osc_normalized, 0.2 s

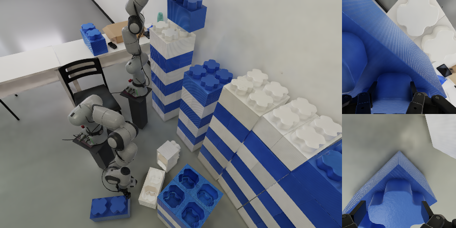R 341 -529 240, -5 -26 -97, 98 -18 0, 88. L 202 641 1344, -7 43 -90, -96 -28 -6, 54. Camera 830 -780 1866, -26 58 -77, 89 46 5

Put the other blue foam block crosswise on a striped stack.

[0.000, 0.000, 0.000, 0.000, 0.000, 0.000, -0.99, -0.190, 0.210, -0.080, -0.007, 0.036, 0.020, 0.66]
